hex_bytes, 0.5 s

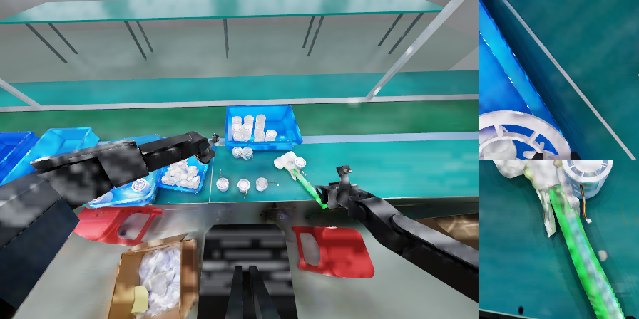R 320 509 169, -12 77 63, 98 1 19, 57. L -170 575 324, -1 100 4, 81 3 -59, 13. Base. Camera 692, -1 87 50, 100 1 0

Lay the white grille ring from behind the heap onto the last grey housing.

8008008008008008006A9863AB57927FC7FC8BCECC800800800
